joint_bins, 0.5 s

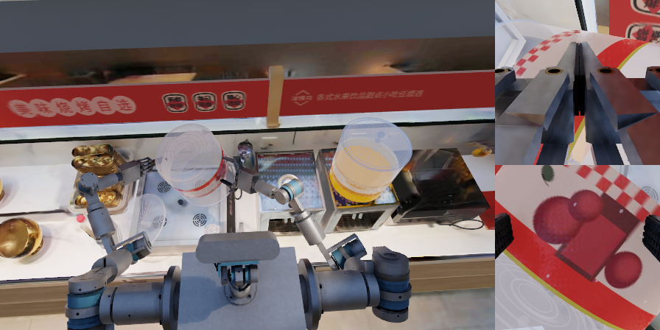R joints 130 -89 -119 -82 35 52 110, 596 64 494, 66 63 -41, -63 16 -76, 93. L joints -120 -88 66 -78 -54 80 -29, 688 340 457, 63 -68 -37, 34 -19 92, 0. Camera -159 -5 1613, 56 -3 -82, -6 -100 0

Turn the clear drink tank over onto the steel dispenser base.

131 147 122 110 149 128 105 255 135 122 123 119 121 134 122 0
